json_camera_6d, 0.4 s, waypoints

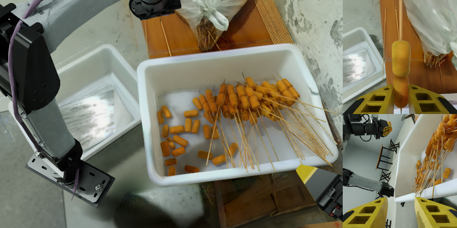R 246 109 617, -68 -56 47, 39 26 88, 32. L -30 -244 772, 6 -4 100, 98 -21 -7, 14. Camera 802, 0 -43 -90
{"right": {"position": [0.246, 0.109, 0.617], "rotation": [0.619, -0.785, -0.044, 0.390, 0.258, 0.884], "gripper": 0.032}, "left": {"position": [-0.030, -0.244, 0.772], "rotation": [-0.207, -0.978, -0.027, 0.976, -0.205, -0.068], "gripper": 0.014}}

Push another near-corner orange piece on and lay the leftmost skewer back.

{"right": {"position": [0.246, 0.109, 0.617], "rotation": [0.618, -0.785, -0.044, 0.391, 0.258, 0.884], "gripper": 0.032}, "left": {"position": [-0.020, -0.203, 0.903], "rotation": [-0.289, -0.936, 0.201, 0.930, -0.324, -0.173], "gripper": 0.010}}
